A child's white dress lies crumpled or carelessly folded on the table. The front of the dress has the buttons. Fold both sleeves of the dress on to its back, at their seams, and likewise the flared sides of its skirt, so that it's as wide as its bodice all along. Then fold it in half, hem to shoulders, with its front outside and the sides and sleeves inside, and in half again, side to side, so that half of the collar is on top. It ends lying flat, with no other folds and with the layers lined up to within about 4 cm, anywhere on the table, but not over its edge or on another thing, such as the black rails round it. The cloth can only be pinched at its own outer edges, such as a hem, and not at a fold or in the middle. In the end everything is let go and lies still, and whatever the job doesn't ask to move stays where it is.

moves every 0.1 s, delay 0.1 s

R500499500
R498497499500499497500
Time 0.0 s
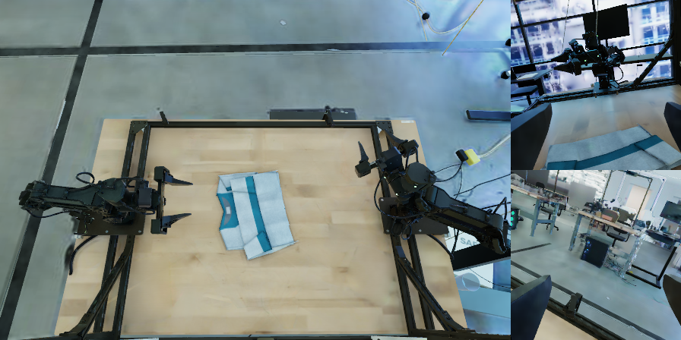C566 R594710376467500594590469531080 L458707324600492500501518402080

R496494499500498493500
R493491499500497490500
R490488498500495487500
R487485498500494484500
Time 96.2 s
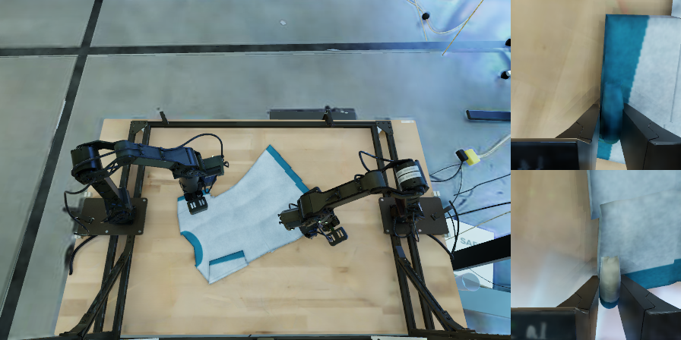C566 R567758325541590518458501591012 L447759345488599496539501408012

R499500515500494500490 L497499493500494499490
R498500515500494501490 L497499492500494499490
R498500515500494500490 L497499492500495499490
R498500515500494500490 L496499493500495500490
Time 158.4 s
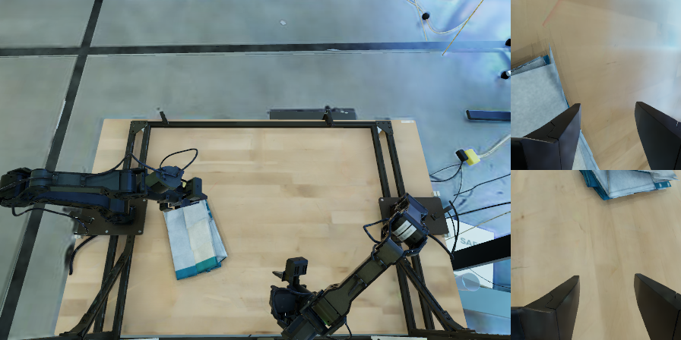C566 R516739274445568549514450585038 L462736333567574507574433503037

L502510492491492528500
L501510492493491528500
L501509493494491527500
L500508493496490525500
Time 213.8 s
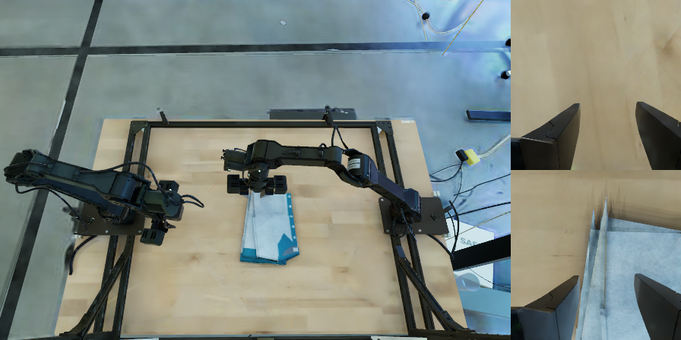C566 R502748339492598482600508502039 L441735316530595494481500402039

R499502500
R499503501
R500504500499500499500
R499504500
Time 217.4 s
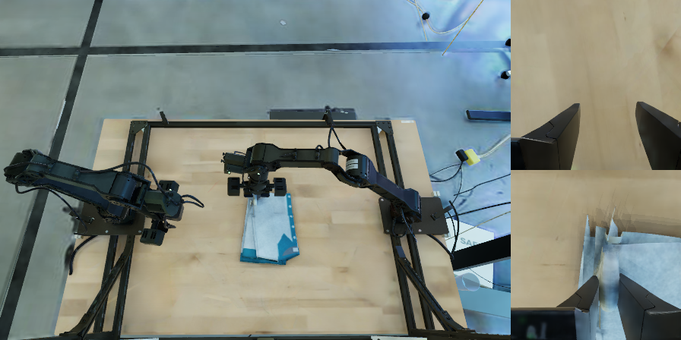C566 R503752339493598482600507502012 L441735316530595494481500402039

R504485499498500501490
R504485500
R503485500498500501490
R502488499
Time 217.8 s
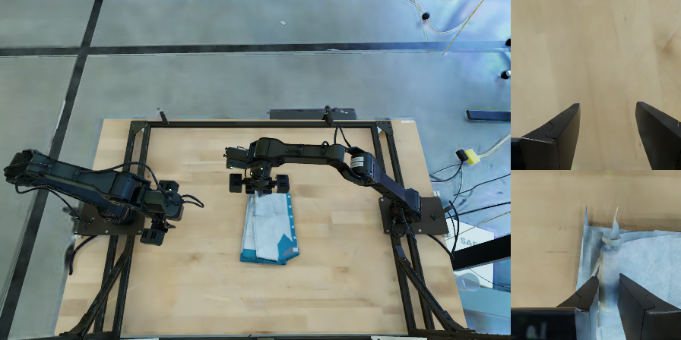C566 R504746339492598480600509501012 L441735316530595494481500402039

R504489499499500502490
R506488500499500502490
R506487500498500502490
R506487500498500502490
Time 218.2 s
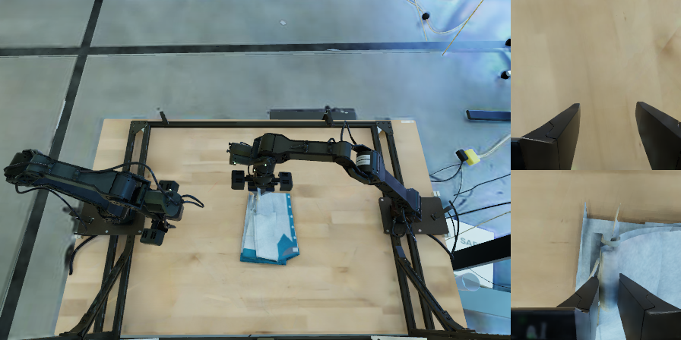C566 R506741339489597478599511501012 L441735316530595494481500402039

R507487500498500502490
R507486500498500502490
R507487500498500502490
R505489500
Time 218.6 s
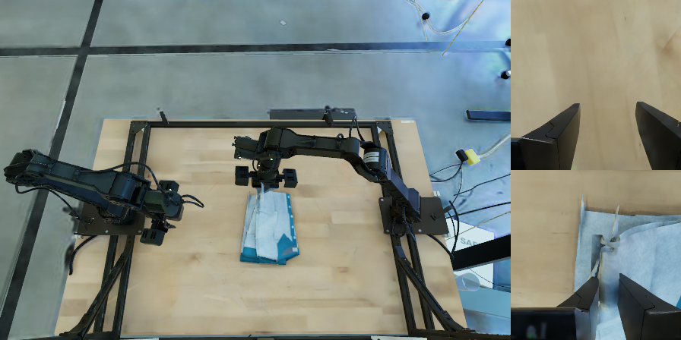C566 R508736339487596475599514500012 L441735316530595494481500402039

R507491499498499503490
R508490500498499505490
R509489500498500505490
R509489499498500505490
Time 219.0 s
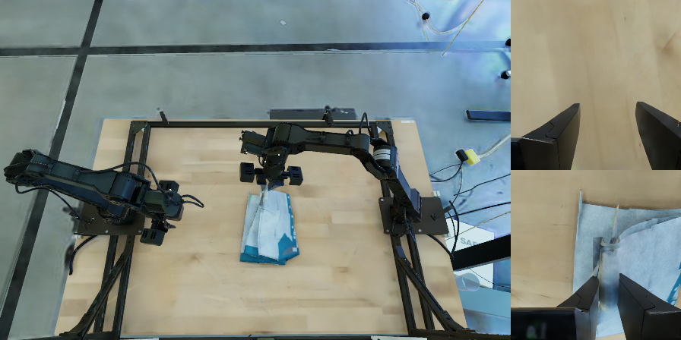C566 R511732339482595473598518500012 L441735316530595494481500402039

R510488499497500505490
R510489499497500505490
R508490500498500504490
R509492500498500505490
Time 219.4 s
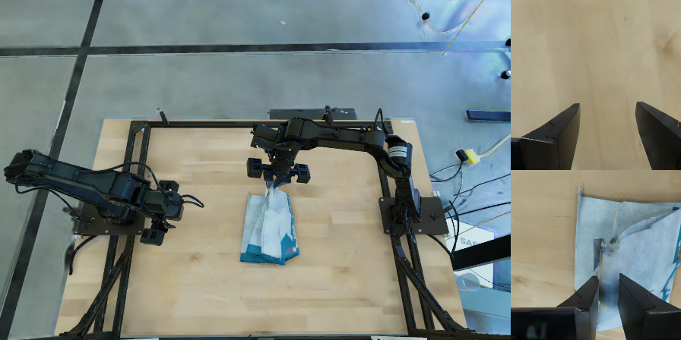C566 R515727339476592470597525499012 L441735316530595494481500402039

R511492500498500506490
R513493500498500506490
R513493500498500507490
R513493500498500507490
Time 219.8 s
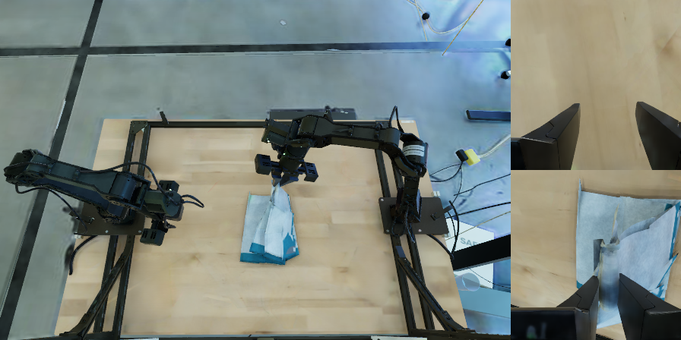C566 R520724339469589467595532498012 L441735316530595494481500402039

R510493500499500506490
R511494500499500505490
R512495500498500505490
R514496500498500506490
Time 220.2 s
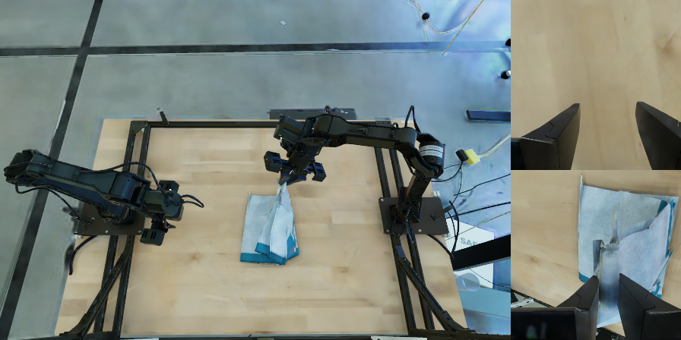C566 R524722340462586465592540497012 L441735316530595494481500402039

R514495500499500506490
R514495499499500506490
R513495499498500506490
R513498500499500507490
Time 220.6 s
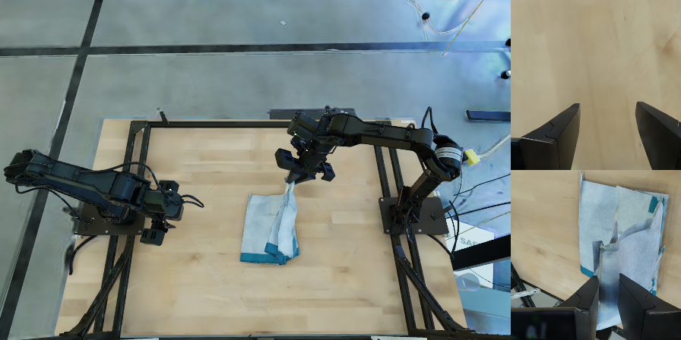C566 R530720340455581464588547495012 L441735316530595494481500402039

R514500500499500507490
R514501500499500506490
R513500500499501506490
R512500500500500506490
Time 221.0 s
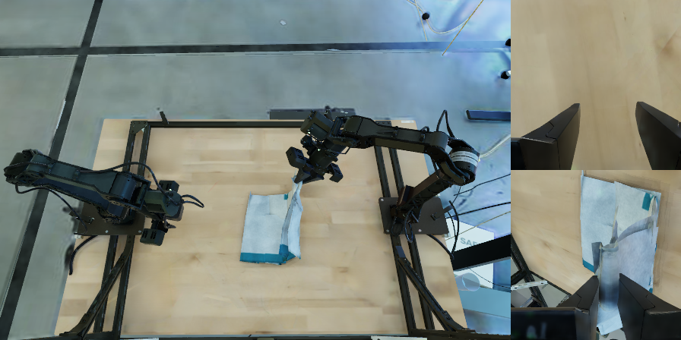C566 R535720340447576463584555494012 L441735316530595494481500402039

R511500500500500505490
R509500500500500504490
R508502500500500503490
R507503500500500503490
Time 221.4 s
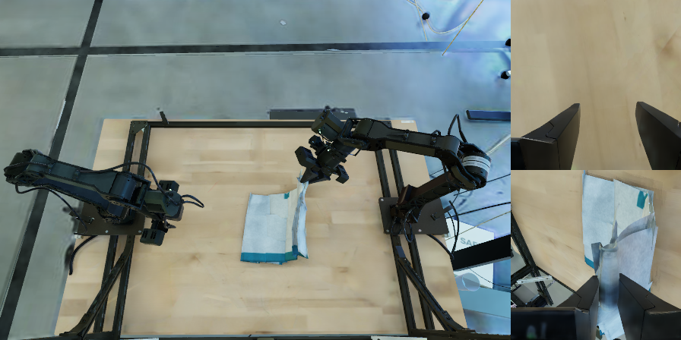C566 R540720340442573463580560493012 L441735316530595494481500402039

R507503499500500503490
R506502500500500503490
R505502500501500503490
R505502500
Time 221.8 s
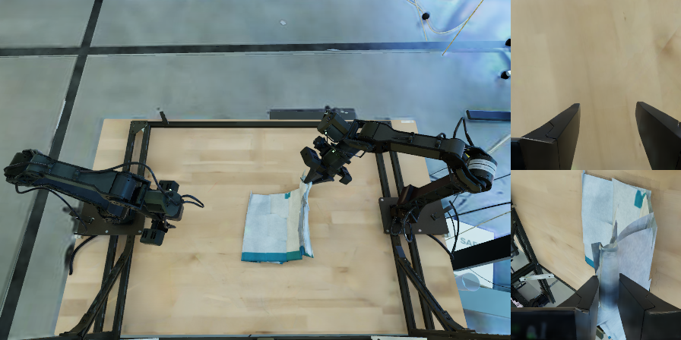C566 R542721340439570463577563493012 L441735316530595494481500402039

R504502500500500502490
R504501500500500503490
R504501500
R503501500
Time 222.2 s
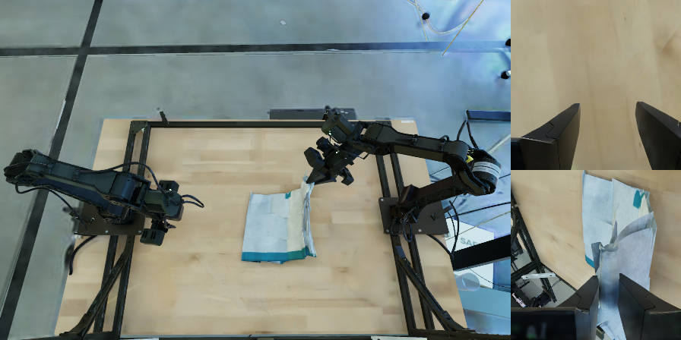C566 R544722340437569464575566493012 L441735316530595494481500402039

R503501500500500501490
R504501499500500502490
R503501499
R503502500500499502490
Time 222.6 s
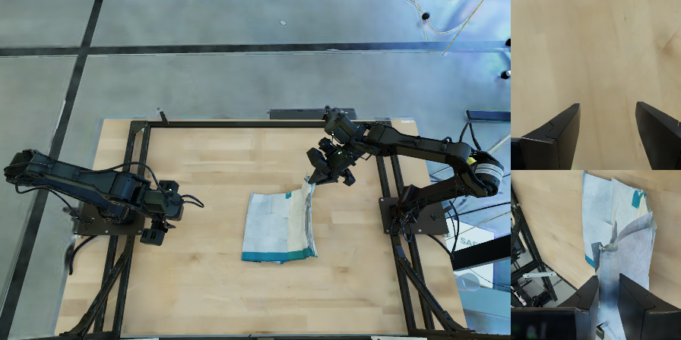C566 R545722340436567464574567493012 L441735316530595494481500402039

R503501500
R504502500500500502490
R503501499
R503501500
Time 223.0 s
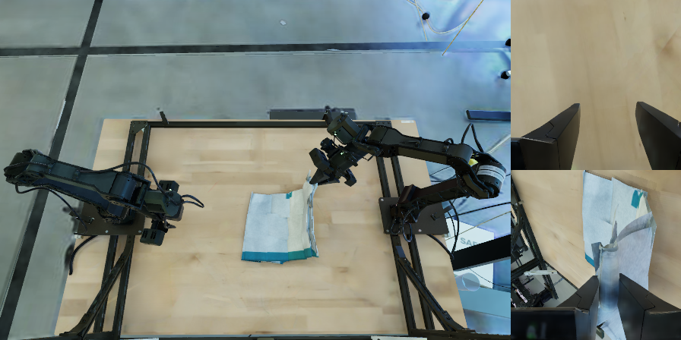C566 R547723340434566464572569494012 L441735316530595494481500402039

R502501500500500501490
hold
hold
hold
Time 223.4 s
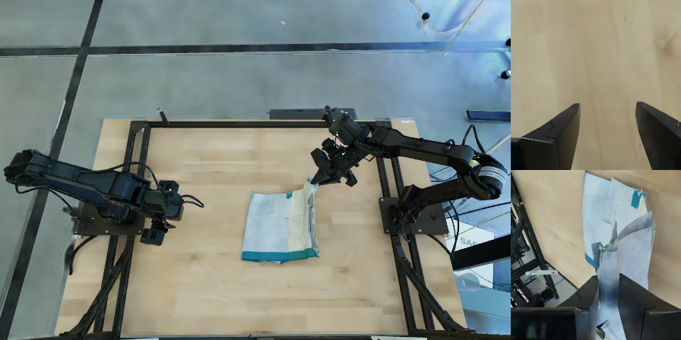C566 R547723340434565464572569494012 L441735316530595494481500402039

hold
R505503500501500502490
R510507500501500504490
R512508500501500505490
R511509500501500505490
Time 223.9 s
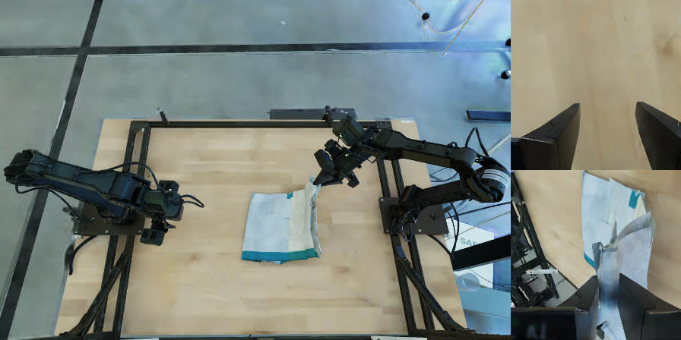C566 R550725340431563464569572494012 L441735316530595494481500402039

R511509500502501505490
R511508500502501505490
R511509500502500503490
R510511501501500502490
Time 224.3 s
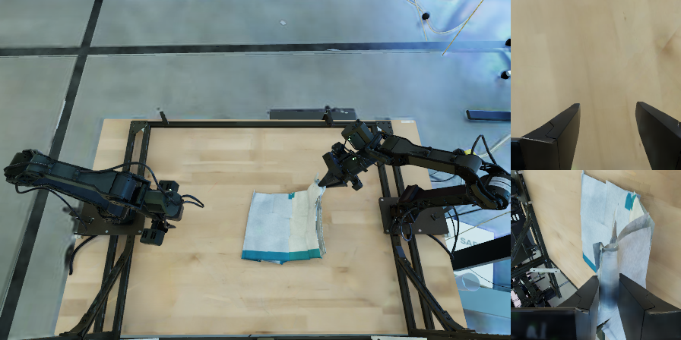C566 R554728340427559466564576495012 L441735316530595494481500402039

R509512500502500502490
R509512500
R509511500502500501490
R510511500503500502490
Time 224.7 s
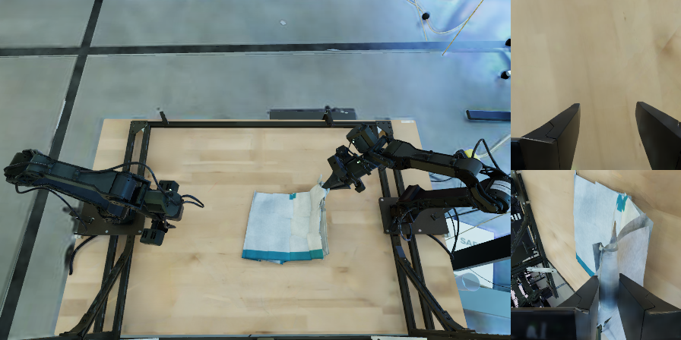C566 R558733340426558467563578496012 L441735316530595494481500402039

R506508500
R505509501
R505511500501500500490
R507514500502500500490
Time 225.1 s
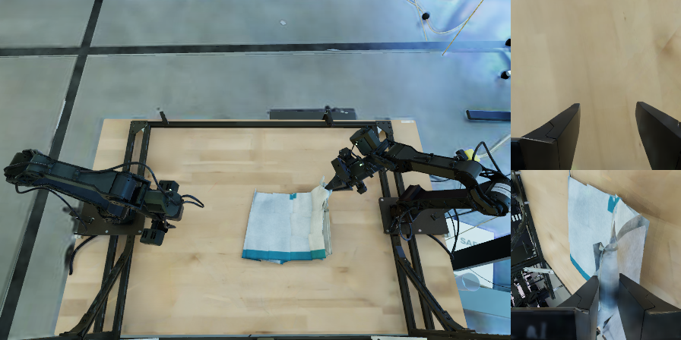C566 R561736340425558469561579498012 L441735316530595494481500402039

R507514500503500500490
R507514500
R505511500502500500490
R503511500502501500490
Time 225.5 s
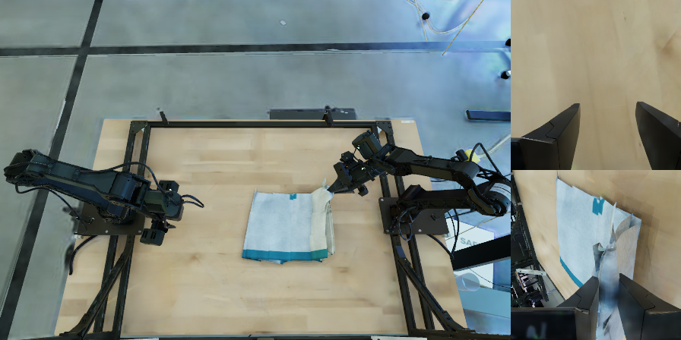C566 R563741340425559471561579501012 L441735316530595494481500402039

R503513500502501499490
R504516500503502499490
R504515500502502498490
R503514500502502499490
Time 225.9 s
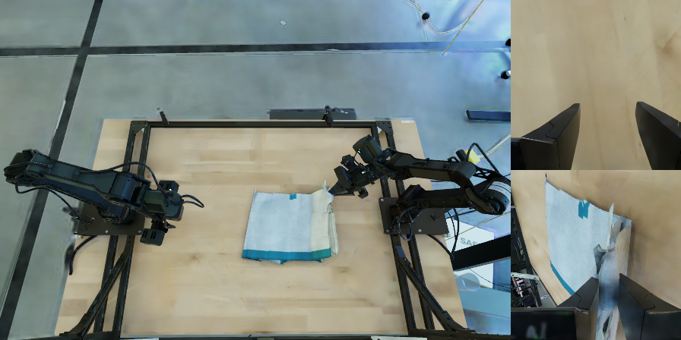C566 R565746340425560474562579503012 L441735316530595494481500402039

R502509500
R501505500500500499528
R501501500500500499528
R500500500500500500522
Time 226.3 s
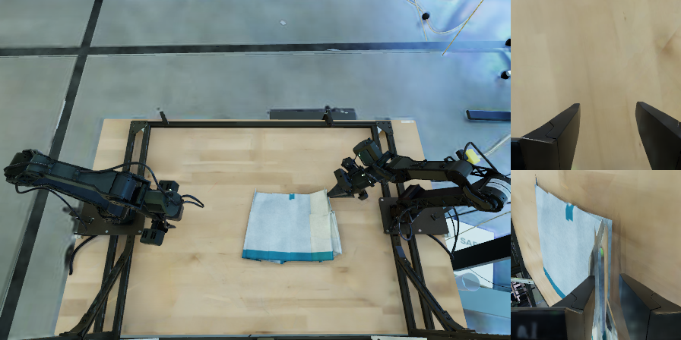C566 R566749340425561475563578503025 L441735316530595494481500402039

R500500501500500500505
hold
hold
hold
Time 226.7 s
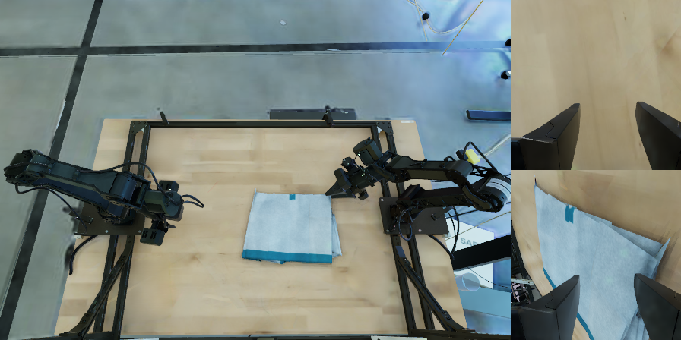C566 R566749340425562476563578502038 L441735316530595494481500402039

R504496501
R508492502
R511490503
R511490502
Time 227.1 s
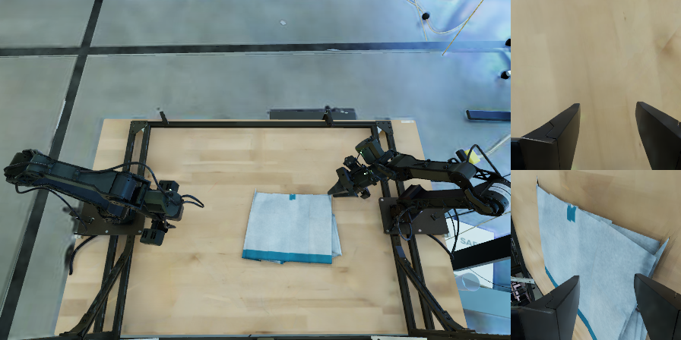C566 R568748341425561475563578502038 L441735316530595494481500402039

R510489503
R510490503
R511490503
R510491502
